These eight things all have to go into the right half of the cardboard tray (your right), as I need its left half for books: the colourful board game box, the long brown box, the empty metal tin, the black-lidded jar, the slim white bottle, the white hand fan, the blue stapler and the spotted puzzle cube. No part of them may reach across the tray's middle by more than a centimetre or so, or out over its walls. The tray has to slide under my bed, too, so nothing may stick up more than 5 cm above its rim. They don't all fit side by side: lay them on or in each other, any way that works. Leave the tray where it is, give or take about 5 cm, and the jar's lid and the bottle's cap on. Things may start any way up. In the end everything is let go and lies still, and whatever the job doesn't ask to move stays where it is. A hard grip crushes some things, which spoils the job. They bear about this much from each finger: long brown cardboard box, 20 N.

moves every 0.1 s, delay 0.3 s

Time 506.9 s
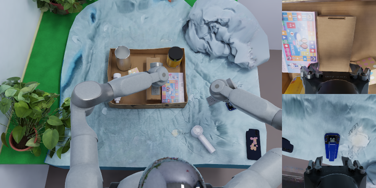C567 R629803369555581518467501594054e640699298 L519813405501591541400501500089e446710332

R506508502 L500486500
R511517504501501500500 L500472500
R514521503 L502461503502494494500
R513521503 L502461502502487489500
R511518504 L498465500502484486512
R510516503 L498466501502482484512e472504492
R508513503 L492471501501481484508e471508490
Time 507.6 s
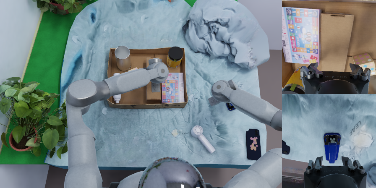C567 R632809370555581518468501595054e640702298 L518804405502591541400504495089e442706332

R506511502 L491475501500482484500
R504507502 L487479502500482484500
R502505501 L485480504500482483500
R500503501500500500492 L483485503499482483500
R499501501500500500492 L482487504499482483500
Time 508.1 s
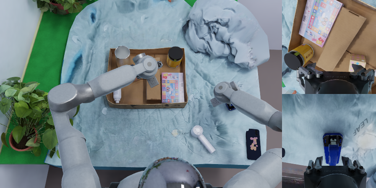C567 R638816372556581518468501595054e640705298 L513787407512588546415533460100e426707327

R499500501500500500484 L481490504498483482500
R499500501500500500484 L479491505497483482500
R499500501500500500484 L478493506497482483500
R500500500500500500484 L479494506497483482500
R500500500500500500484 L478497505496483482500e481521478
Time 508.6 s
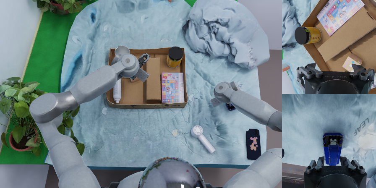C567 R638817372556581518468501595040e639706298 L503780410524583550448554434100e412713318

R500500500500500500484 L476498506495483482500e484521478
R500501499500500500485 L479498506495484481500
R500501499500500500492 L476498508495483482500
R500500500500500500492 L474501508494484482500
R500500500500500500492 L474501507493484482500
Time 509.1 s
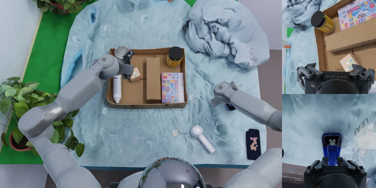C567 R638817372556581518468501595025e639706298 L491778413535577553491559420100e402721307

L472503508492484482500
L473503508493485481500
L471506509492485481500
L471508508491485481500
L472511509491486481500
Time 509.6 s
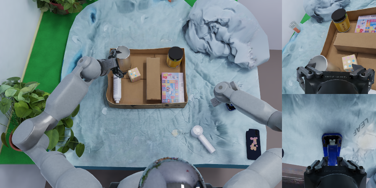C567 R638817372556581518468501595025e639706298 L479778416545570555533544416100e396729297

L471516508491487482500
L476523507490487482500
L484527506490488482500
L492519503494493490500
L494507502498497498500
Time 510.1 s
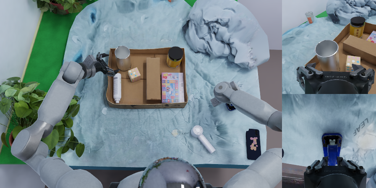C567 R638817372556581518468501595025e639706298 L465784419555562556564513424100e395735290

L499497503
L501498502
L501498501
L501498501
L500498501
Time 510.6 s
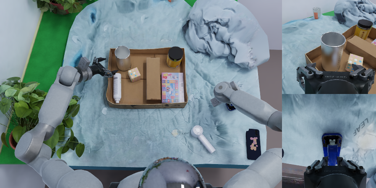C567 R638817372556581518468501595025e639706298 L462790420557559557571499429100e397739289

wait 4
R500487500499499500490
R500474500499498500490
R497458505500495501490
R493451507500492502490
R483445512501489502490
R474442517501488502490
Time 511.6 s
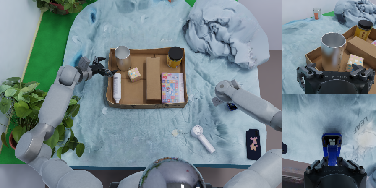C567 R637811371555582518466503594025e641702297 L462790421557559557571499429100e397739289

R462447523500486503490
R456454526500486503490
R449463528501485502490
R445469530501485501490
R443478530501485501490
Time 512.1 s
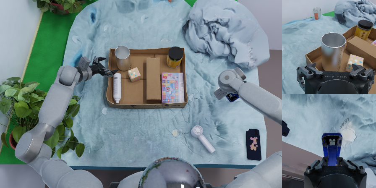C567 R625786378547584526447503585025e643692294 L462790421557559557571499429100e397739289

R443482533501484501490e475484528
R443487532501484501490e473484527
R444488533502484500490
R443493531502484500490
R442495531502484500490
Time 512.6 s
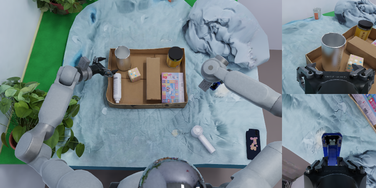C567 R599776390536586536427501569025e635687304 L462790421557559557571499429100e397739289

R442498531502485500490
R442499532503485500490
R443500532503485500490
R443502531503485499490
R443505531504486499490
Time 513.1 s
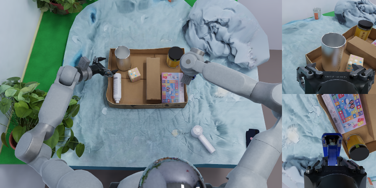C567 R566774407522585548409500542025e617685319 L462790421557559557571499429100e397739289

R443508531504487499490
R447513529503488498490
R449517528503488498490e461526514
R459523524503490499490e468530509
R468529517502493500490
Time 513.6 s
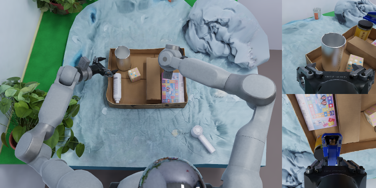C567 R535777422509582557401499516025e598689329 L462790421557559557571499429100e397739289

R483527511502495499490
R491525507502496499490
R499514504e498514499
R500503502e501509499
R499497502
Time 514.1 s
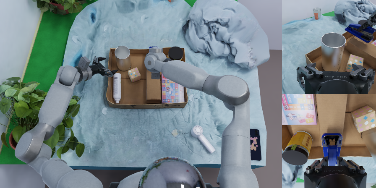C567 R518790430501579561400501500025e584700333 L462790421557559557571499429100e397739289

R502496503
R502497503
R502497503
R501497502
R500498501
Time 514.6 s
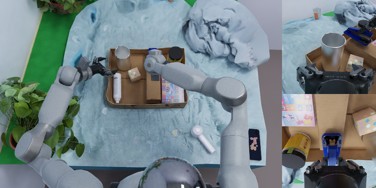C567 R517793431500579562400501499025e583704332 L462790421557559557571499429100e397739289

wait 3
R501502500
R501504500
R501505500
R501507500
R500508500
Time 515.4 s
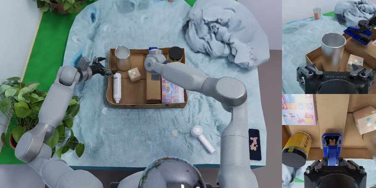C567 R518793431501578562400501499025e584704332 L462790421557559557571499429100e397739289

R500508499e501512498
R498507499e501513498
R499508498
R501507499
R500506499
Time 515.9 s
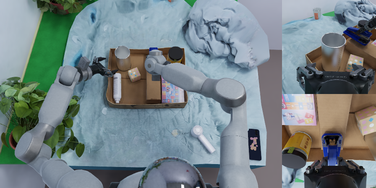C567 R518795432501578563400502499025e584706332 L462790421557559557571499429100e397739289

R499506499
R499507499
R499508499e500511498
R498508499e500512498
R498508498
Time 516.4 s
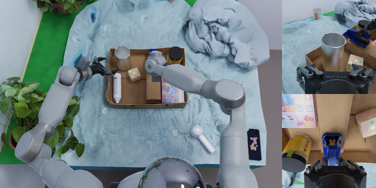C567 R519797432501578562400501500025e584709332 L462790421557559557571499429100e397739289

R499508498
R500500500
hold
hold
hold
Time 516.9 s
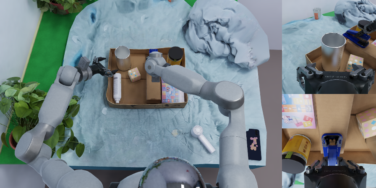C567 R519798432501578563400501500025e584711331 L462790421557559557571499429100e397739289

hold
R500502500500500500521
R500501500500500500521
R499502499500500500516
R499501499500500500505
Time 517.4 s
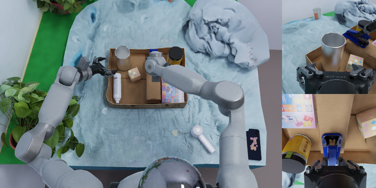C567 R519798432501578562400501500026e583711331 L462790421557559557571499429100e397739289

hold
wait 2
R500487499 L506504508
R500473499 L512509517
R510468493 L516515520
R521473484 L515519520
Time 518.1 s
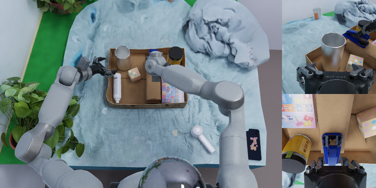C567 R519798432501578563400501500044e583711331 L462790421557559557571499429100e397739289

R535483470500500500540e551496486 L514520518
R542487462501500500540e559500479 L512519517
R545492457500500501540 L509517516
R543493455499499501527 L508515514
R545490456500499500515 L506512511
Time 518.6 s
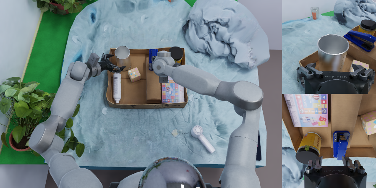C567 R530786424502578563400502500066e600705328 L472797430558558556570499429100e407742299

R546490457500499500506 L504510508
R546491456e550499456 L502507506
R546491457e547501452 L500506505
R546492456 L499504503500500501491
R546491456 L498502501500500501491
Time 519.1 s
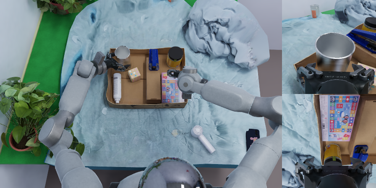C567 R554782402501578562400502500101e628703311 L477802436558559557571499429100e415744304

R546491457 L498501500500500500482
R546491457 L499501500500500500482
R547491457 L498501500500500500482
R547491457e521497424 L498501500500500500482
R543491461e514497427 L499501500500500500491
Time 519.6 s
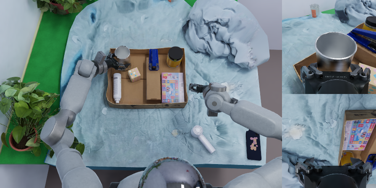C567 R578778380501578562400501499101e648700283 L478803437558559557570499429085e416744305

R540493464 L499501500500500500491
R533494471 L499501500500500500491
R529495475
R515496487
R506498496
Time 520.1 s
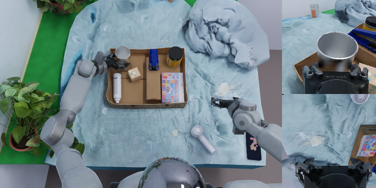C567 R600774361500578562400501499101e657697250 L478803437558559557570499429082e416744305

hold
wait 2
L500487500502501503490
L500473499504502506490
L508456497509507511490
L517447494513512515490
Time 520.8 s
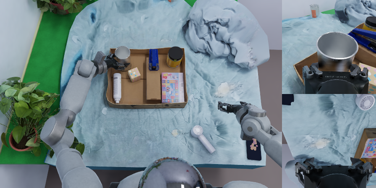C567 R605774356501578562400501500101e657696239 L477803437557559557570500429082e415743305

L528449488514514517490
L533456484514514518490
L540465479514515518490
L540471478513515518490
L541479476512515518490
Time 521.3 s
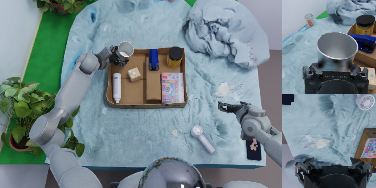C567 R605773356501578562400501500101e657696239 L479786435550563559558526423082e408736304

L542481476512515518490
L541487475511516519490
L542489475510516519490
L541492476510515518490
L541494476510516518490
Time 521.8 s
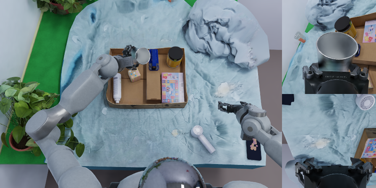C567 R606773356501578562400501500101e657696239 L499775423541567562518561423082e407728308

L539497475509516519490
L539497476509516520490
L539500476508516520490
L538502476507516519490e529490519
L537505477507516519490e531494517
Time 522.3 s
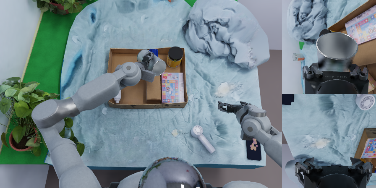C567 R606773356501578562400501500101e657696239 L518773412533569564474572436082e414720317

L538508476507516519490
L537513476506516520490
L535517478506516520490
L530524481506516520490e539502510
L527531483505516520490e539509507
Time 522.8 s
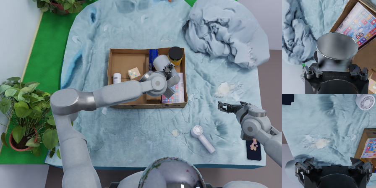C567 R606773356501578562400501500101e657696239 L537777401525572565433561458082e430713327

L521540485503515519490
L514542490503514518490
L505537496502511515490
L502531497502508511490e514515498
L500515500501504505490e505513497
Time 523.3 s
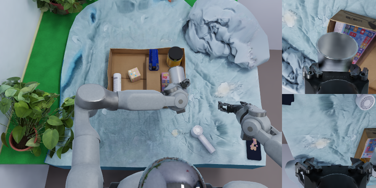C567 R606773356501578562400501500101e657696239 L551791392519573565408537485082e449712332

L500506497
L502498499
hold
hold
hold
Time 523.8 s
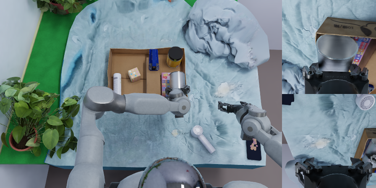C567 R606773356501578562400501500101e657696239 L551804391515575565402521497082e455716332

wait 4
L499502501
L497503501
L497505501
L497507501
L498507501e498513496
L498507501e498514496
L498508500
L499506501
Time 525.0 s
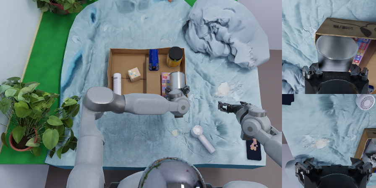C567 R606773356501578562400501500101e657696239 L551804391515574565402522498082e455717332

L499506501
L500507501
L499507500e499512496
L499507500e499513496
L498506499
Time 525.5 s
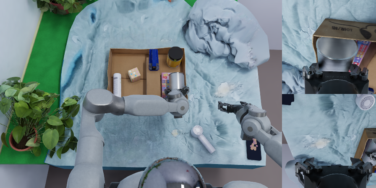C567 R606773356501578562400501500101e657696239 L551807391515575565402522498082e454721331

L498505500
L498504500
L498504499
L498504499
L498504499
L500500500
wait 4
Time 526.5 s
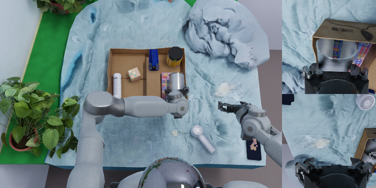C567 R606773356501578562400501500101e657696239 L551808391515574565402522498082e454724330

L499500500500500500514
L499500500500500500510
L500499501501500500507
hold
hold
hold
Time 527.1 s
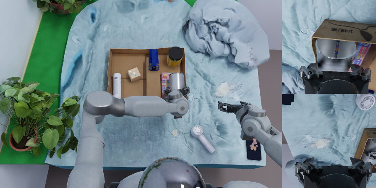C567 R606773356501578562400501500101e657696239 L551808391515575565402522497091e454723330

L501486500
L501472500
L498459501
L493455500499501500500
L470470502497500504491
L448485505496500507491e463486497
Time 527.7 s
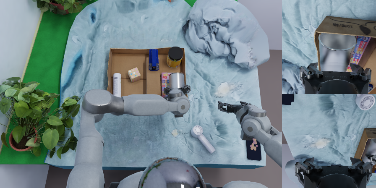C567 R606773356501578562400501500101e657696239 L550801391514574565402521497091e452720331

L437496504494499508482e458488494
L439496503493499508482
L440496504493500509482
L438497506493500509485
L438499505493500509491
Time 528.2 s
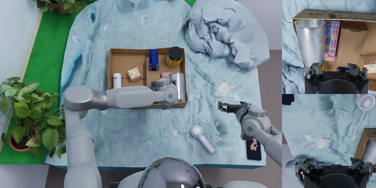C567 R606773356501578562400501500101e657696239 L528792392506581559401511495075e437711330

L437501505493499510495
L438505505493499509500e477482491
L438507506493499509500e479483491
L442512507493499508500
L450517506494500506500
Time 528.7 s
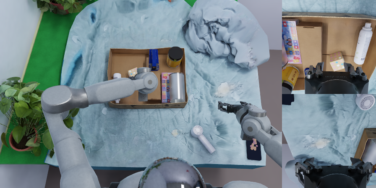C567 R606773356501578562400501500101e657696239 L496792394492588546400493495057e421704325

L465523504496499505500
L478528502496499504500
L492519499497500502500
L495505501
L499499502
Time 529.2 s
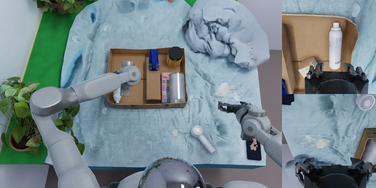C567 R606773356501578562400501500101e657696239 L472801396481591537402481496056e414701322

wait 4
L497509503
L494518506
L492525505
L492525505499499500500
L494522505
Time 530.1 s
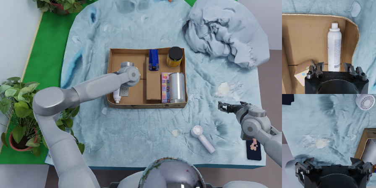C567 R606773356501578562400501500101e657696239 L470805397480591536402480496056e416704322

L493520505
L495516504
L495513503
L498509502
L498507500
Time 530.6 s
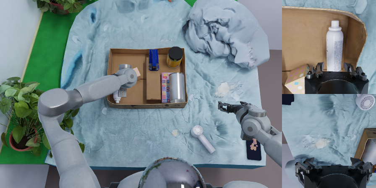C567 R606773356501578562400501500101e657696239 L467816400480591536402480495056e418708323

L499505499500500500491
L499503499500500501491
L499502499500500500482
L500502499500500500482
L499502498500499500482
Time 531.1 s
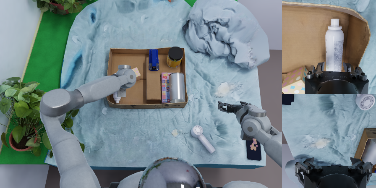C567 R606773356501578562400501500101e657696239 L466819401480591536402480495051e419710323

L499502498499500500482
L499502498499500500491
L500502499500500500491
L500501499500500500491
L500501499
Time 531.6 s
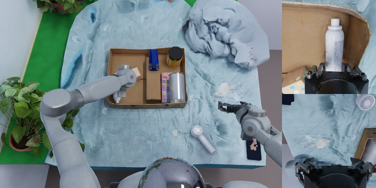C567 R606773356501578562400501500101e657696239 L466819402480591536402480495044e419710323

L500502499
L500501499
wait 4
L500489498
L500476498
L501458502500500499490
L504447506501501497490
L508440507502501495490
L512437505502501493490
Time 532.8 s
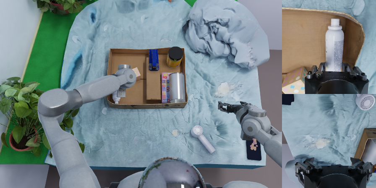C567 R606773356501578562400501500101e657696239 L465814399479592534402480495044e417707322

L527440508502502492490
L538446509502502493490
L553467510501502492490
L561484513502502492490
L562495514501501492490
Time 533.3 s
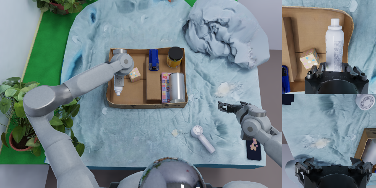C567 R606773356501578562400501500101e657696239 L473787401489593535401490496044e413696321

L561496513501501491490e535501516
L560496515501501491490e535502514
L559496514501501492490
L558502513501500493490
L555509513500500493490
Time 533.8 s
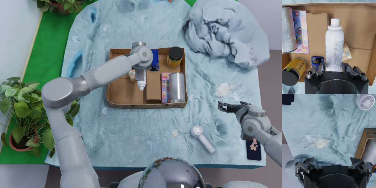C567 R606773356501578562400501500101e657696239 L505782406505593535400506500044e428696328

L543518511500500494490
L529524511501500495490
L514525508501499496490
L506523505
L501510504
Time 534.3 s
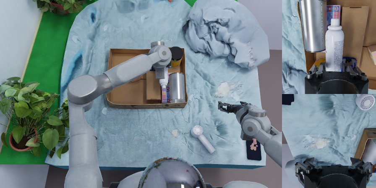C567 R606773356501578562400501500101e657696239 L533789410518592535402518502044e446702333

L502500503e500506499
L502495504e499503499
L501496502
L501495502
L501495502
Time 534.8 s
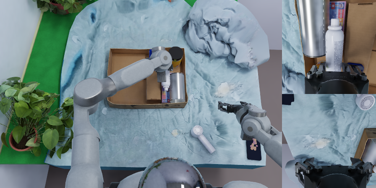C567 R606773356501578562400501500101e657696239 L535797411519591536402520501044e449708333

L501496502
L501497502
L500498501
hold
hold
